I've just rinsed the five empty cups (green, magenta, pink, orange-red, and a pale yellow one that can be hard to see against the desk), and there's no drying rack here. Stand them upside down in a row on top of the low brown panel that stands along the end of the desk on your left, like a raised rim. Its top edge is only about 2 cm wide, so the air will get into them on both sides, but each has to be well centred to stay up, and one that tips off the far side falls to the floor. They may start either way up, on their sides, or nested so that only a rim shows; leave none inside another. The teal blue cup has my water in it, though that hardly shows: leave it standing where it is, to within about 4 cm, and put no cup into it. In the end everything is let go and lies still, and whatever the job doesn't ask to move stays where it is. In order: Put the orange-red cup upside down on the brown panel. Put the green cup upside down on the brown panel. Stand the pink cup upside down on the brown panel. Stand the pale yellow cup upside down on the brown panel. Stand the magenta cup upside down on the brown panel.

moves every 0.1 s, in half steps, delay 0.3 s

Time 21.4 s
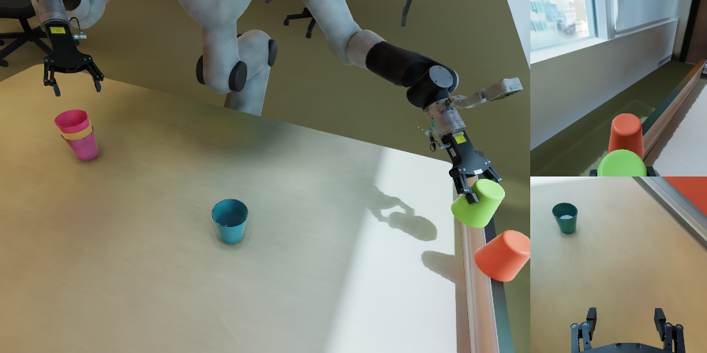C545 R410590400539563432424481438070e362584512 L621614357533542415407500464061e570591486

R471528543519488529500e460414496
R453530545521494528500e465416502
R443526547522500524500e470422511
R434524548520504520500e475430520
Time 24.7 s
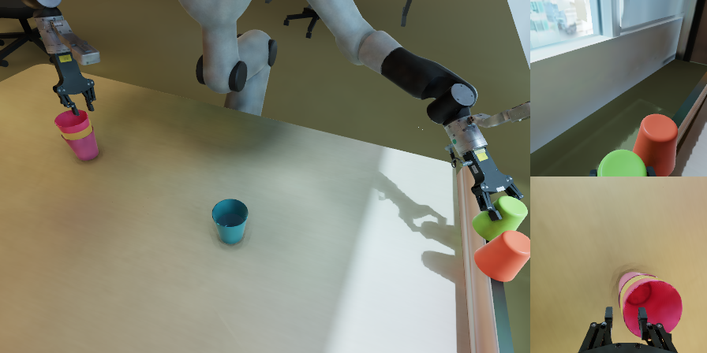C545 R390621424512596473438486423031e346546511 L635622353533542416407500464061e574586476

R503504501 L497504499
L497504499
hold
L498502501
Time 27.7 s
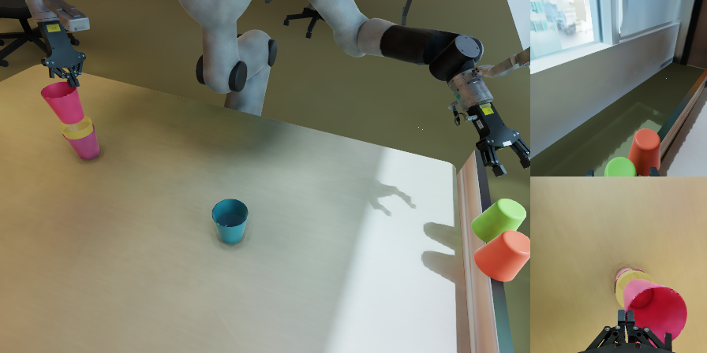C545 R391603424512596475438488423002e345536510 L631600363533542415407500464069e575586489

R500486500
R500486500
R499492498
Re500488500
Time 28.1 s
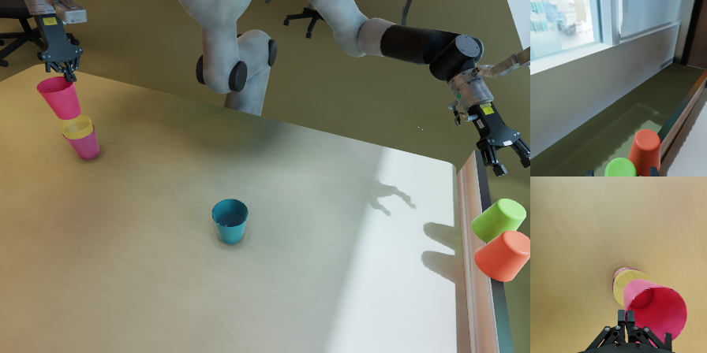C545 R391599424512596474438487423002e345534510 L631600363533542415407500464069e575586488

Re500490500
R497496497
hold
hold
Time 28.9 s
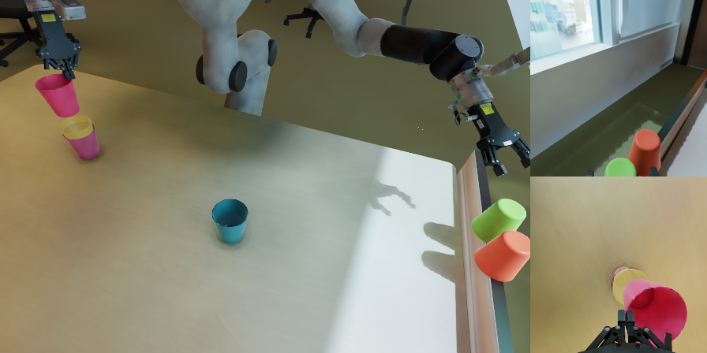C545 R391598424512596474438487423002e345532510 L631600363533542415407500464069e575586488

R563510487503490484499e506518470
R596514482504484475499e511528455
R627516481505480466499e516542445
R654512484507480455499e522558439
R676502486508480446499e531574435
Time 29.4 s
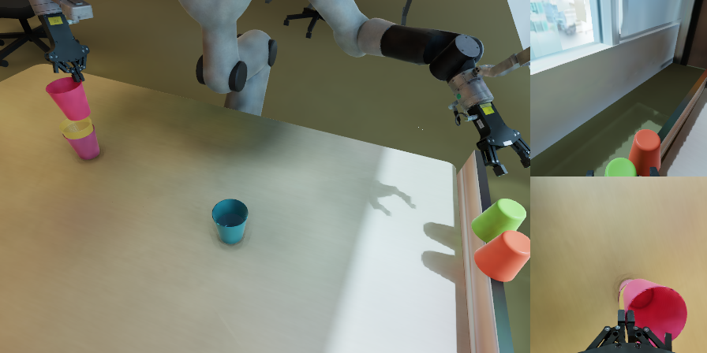C545 R400598422521595475441492420002e346535506 L631600363533542415407500464069e575586488

R690488489509482437499e541592438
R696468494512486427499e551606447
R688446494514492418499e562618460
R666426488517500413499e572626475
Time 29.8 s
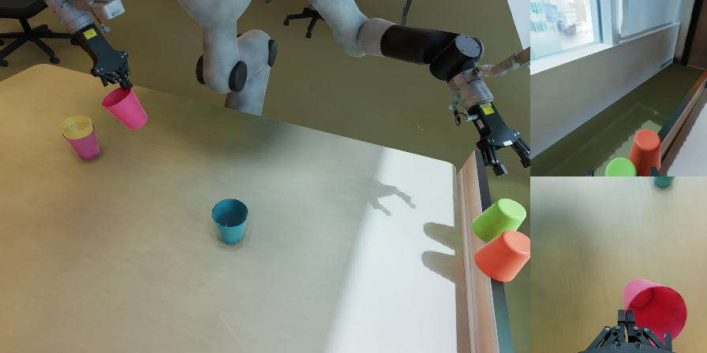C545 R432598418554582483454513412002e352547494 L631600363533542415407500464069e575586488

R635412478520508409499e581628494
R593408463524516408499e589626510
R549414448529522410499e595618527
R508432435530528414499e597606539
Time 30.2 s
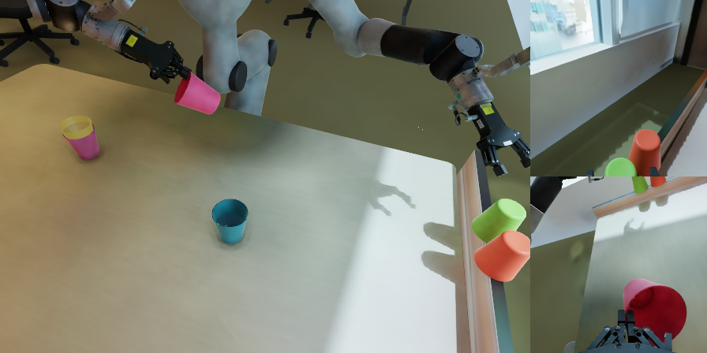C545 R467584415592538491474542413002e364570487 L631600363533542415407500464069e575586488

R474456429532532420499e595590548
R448486430533532428499e588574553
R437510438531532440499e579558552
R439524450527528452499e566544546
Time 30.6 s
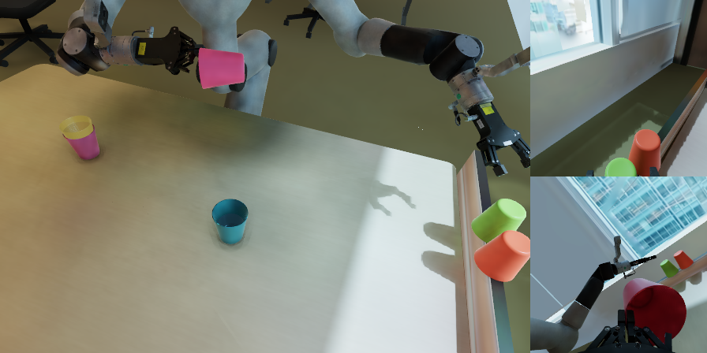C545 R475566403595480476495567426002e382592492 L631600363533542415407500464069e575586488

R449528466521520465499e549528535
R469522480514512480499e529516521
R488510492506504493499e512506508
hold
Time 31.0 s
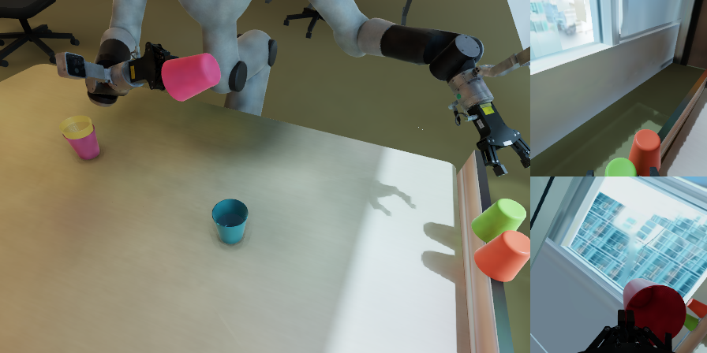C545 R463567391573453451511579440002e396603500 L631600363533542415407500464069e575586488

hold
hold
hold
L458514490500508506500e494506502
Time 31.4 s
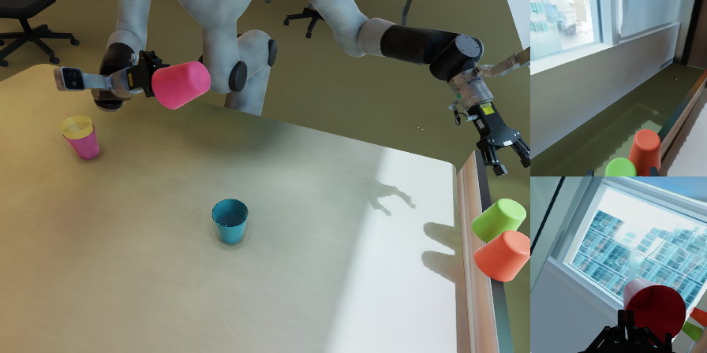C545 R460569389569451446514581443002e399604503 L631600363533542415407500464069e575586489

L347542471498530529500e474524510
L197562461493560556500e444548516
L280540477494542541500e457536512
L220510499491552550500e445540514
L294494502492540537500e461528510
L197458533487560558500e437540513
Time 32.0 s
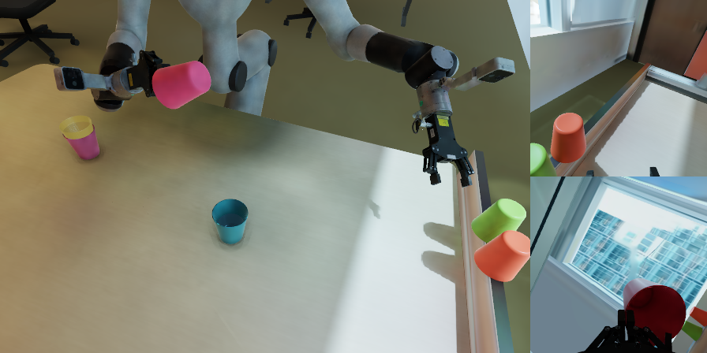C545 R460569389569451446514581443002e400604503 L595607358501543410403477488069e569591490

L289454529488542543500e454526508
L224406568484558559500e432534512
L317424553487540541500e456522508
L285378588482550554500e440524510
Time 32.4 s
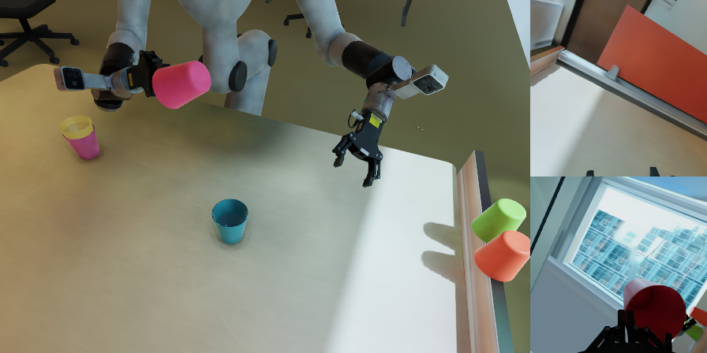C545 R460569389569451446514581443002e400604503 L545603360457530415419446522069e560598493

L289342616478556561500e433524510
L338364605482546549500e443520506
L442440545492518520500e475508503
L487486511498504505500
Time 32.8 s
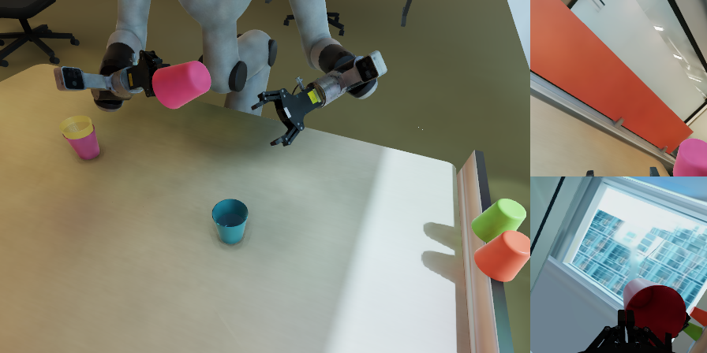C545 R460569389569451446514581443002e400604503 L500582376424497435457427553069e550602495

L497496503
hold
hold
hold
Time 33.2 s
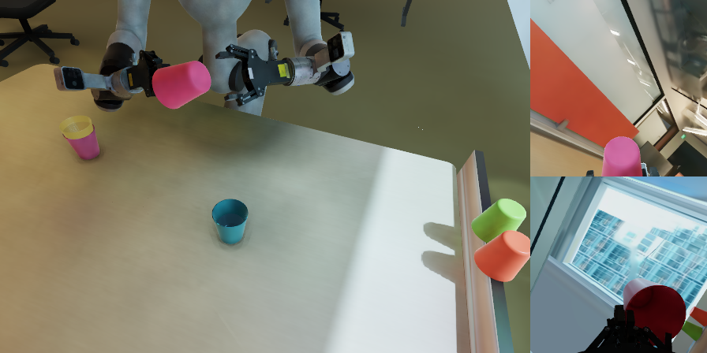C545 R460569389569451446514581443002e400604503 L487570385418482446476425561069e543604495

L475498490
L457498482497500499500
L454494481
L474496488
L479496491e502500489
L479498489e503500486
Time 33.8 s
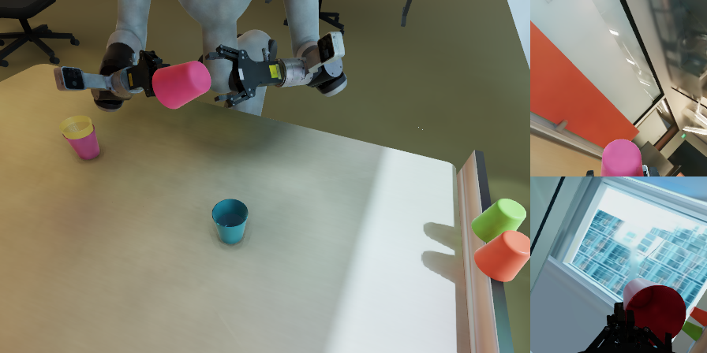C545 R460569389569451446514581443002e400604503 L482569383418482446476426562069e541605493

L477498489
L483498489
L486498492
L486500492
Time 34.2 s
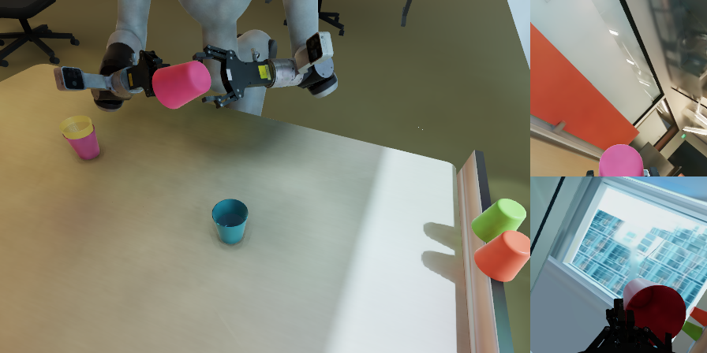C545 R460569389569451446514581443002e400604503 L477569381418482446476426562069e540606491

L486500492
L486498492
L489498493
L494500496
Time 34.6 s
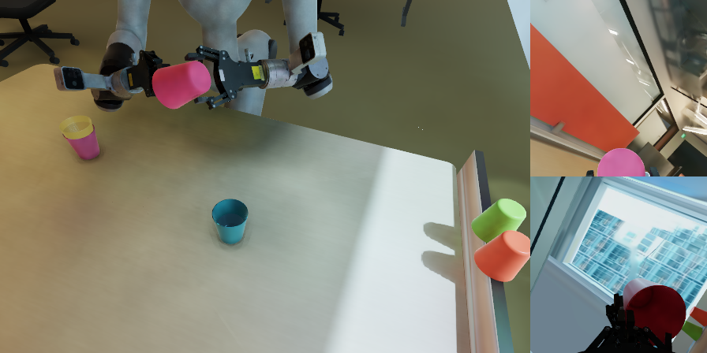C545 R460569389569451446514581443002e400604503 L474569380418482446476426563069e539606489

hold
hold
hold
L502500499500498500493
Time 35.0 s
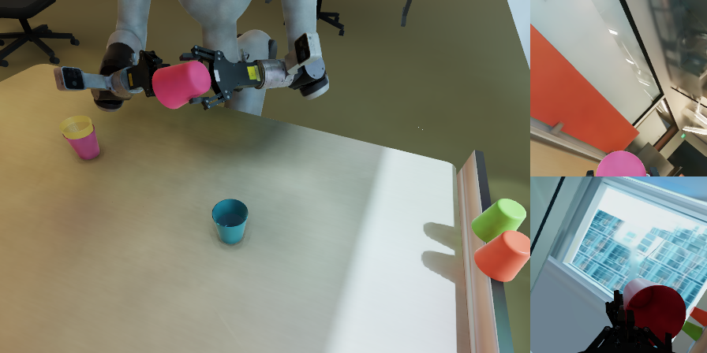C545 R460569389569451446514581443002e400604503 L472568379418482446476426563069e538606488

L502500499500500500493
L500500500500500500486
L500500500499500498486
L500498500500500500486
L500498500500500500493
L500498500500500500493
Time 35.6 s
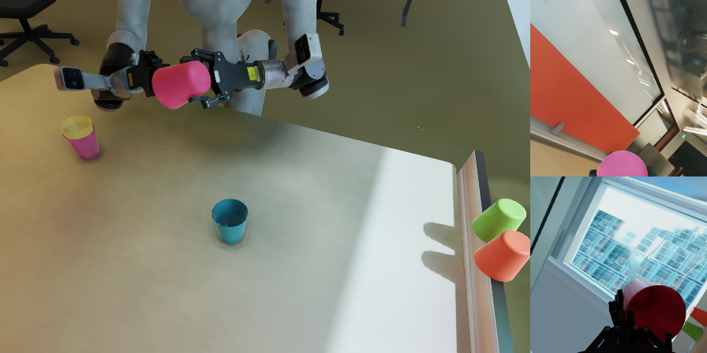C545 R460569389569451446514581443002e400604503 L472569379418482446476426562062e538606488

R501500502500500500529 L500498500500500500493
R499500503500500500529
R490508508500500500522
R481514513500502500505
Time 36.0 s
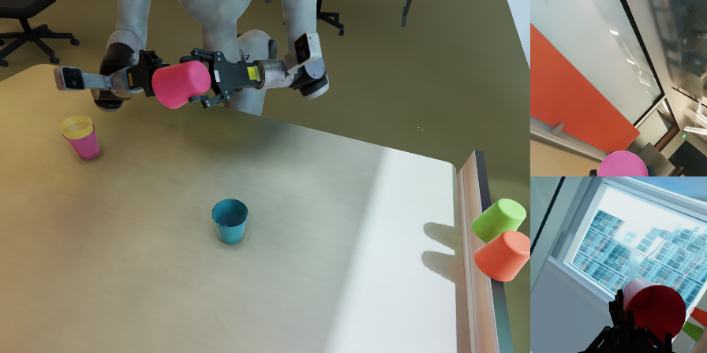C545 R460569389569451446514581443005e399604503 L472569379418482446475426562061e538606488

R480514514
R483512513
R486510509
R488508509e483498506
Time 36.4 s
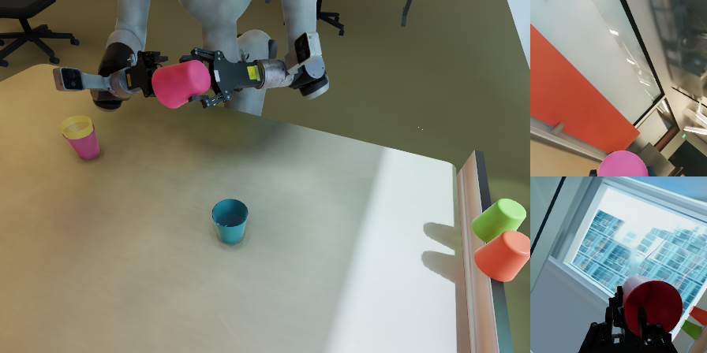C545 R458571391569451446513581443030e398604504 L472568379418482446475426562061e538606488

R488506509e485498506
R491506510
R493506509
R494506507
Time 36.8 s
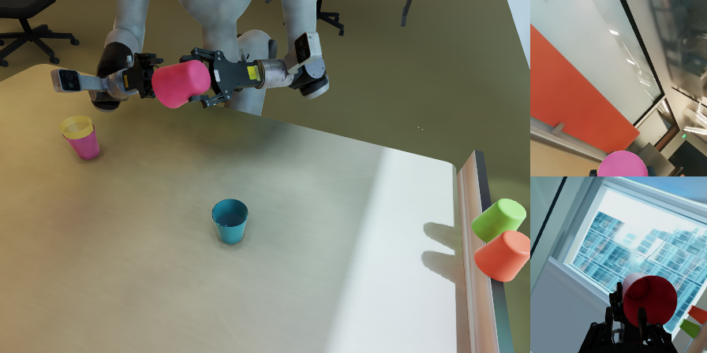C545 R455572392568451446513581443030e396604507 L472568379418482446475426562061e538606488

R497502503
hold
hold
hold
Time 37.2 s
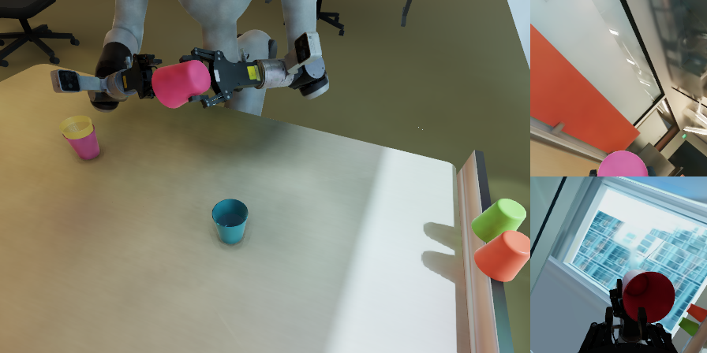C545 R454574394568451446513581443030e395604508 L472568379418482446475426562061e538606488

hold
L525528482504492492490e508498505
L597596440514470474490e530494517
L706678400524440450490e559484532
L655628436517458466490e545488524
L720640450522450456490e555480529
L864674457529422429490e578466537
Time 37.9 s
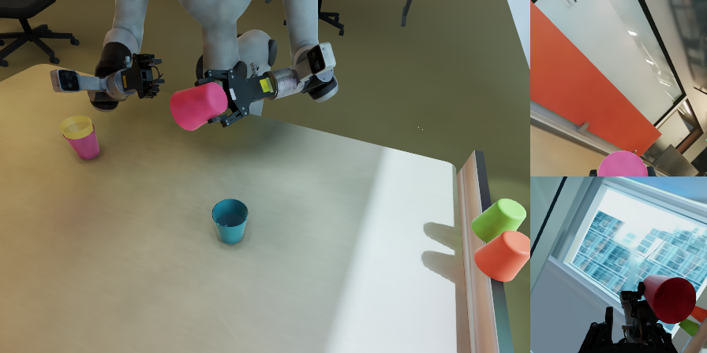C545 R454573394568451446513581443030e395604508 L486581370426496433457427553061e541605489

L777620481522444449490e558472530
L791574520519446448490e559466527
L703544519513462461490e540476517
L783526549515450450490e553464523
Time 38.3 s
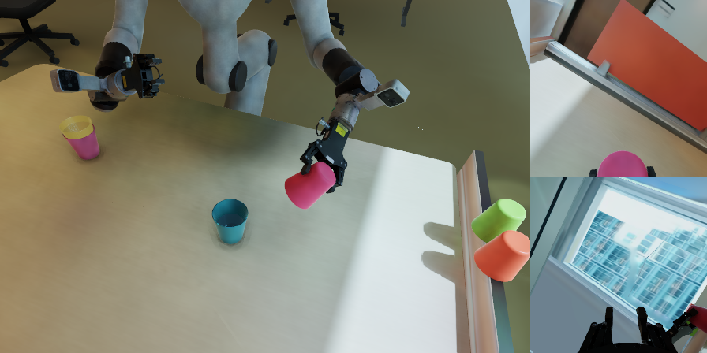C545 R454573394568451446513581443030e395604508 L540612359466530411418445513061e554601496

L835494576516440439490e560456523
L736486562510458458490e544466516
L657470551508472469490e532474512
L630470546507476474490e524478508
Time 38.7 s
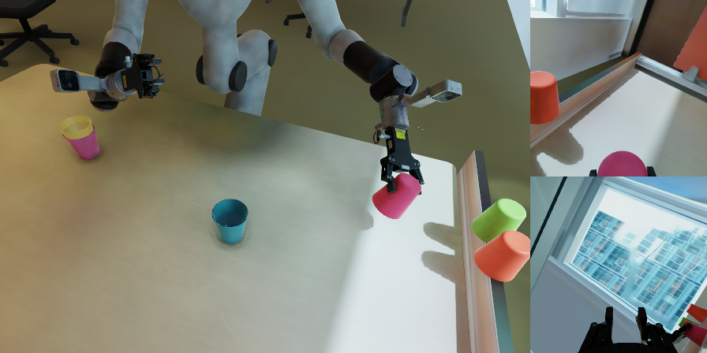C545 R454573394568451446513581443030e395604508 L594619366511544411405477477061e563595500

L578476527503486484490e515486505
L515496505
hold
hold
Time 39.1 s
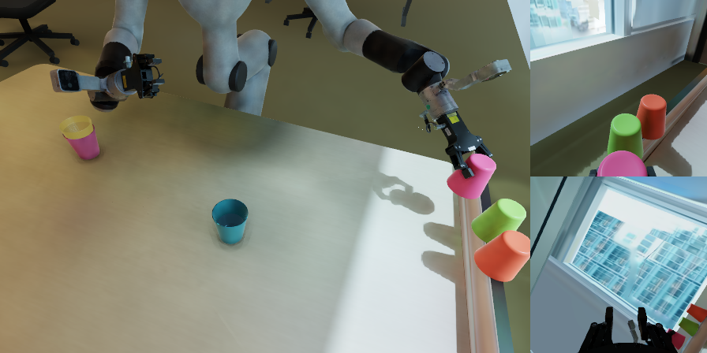C545 R454573394568451446513581443030e395604508 L628614377539543419410499456061e570590502

hold
R505500502497496503500e495496493
R525498510492490514500e483490483
R547502519489482528500e465478468
R562510530484472542500e447464456
R561526539478466557500e434450443
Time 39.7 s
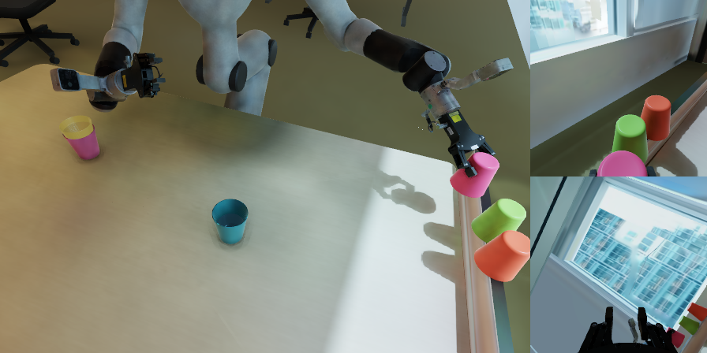C545 R455573395571452448513580442030e394603507 L629614377540542419410500456061e570589502

R546550543478466568500e425434440
R515576541479466576500e417418443
R473596536482468583500e417402448
R420606521486474588500e416390457
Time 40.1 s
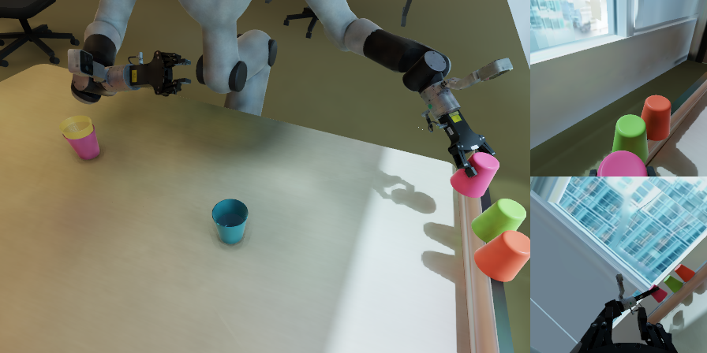C545 R467578402592474470499575434030e383596498 L629614377540542419410500456061e570589502

R368606506490482589500e421380470
R323594495495490589500e426376485
R287572489498500586500e435378503
R267542488500508581500e444386516
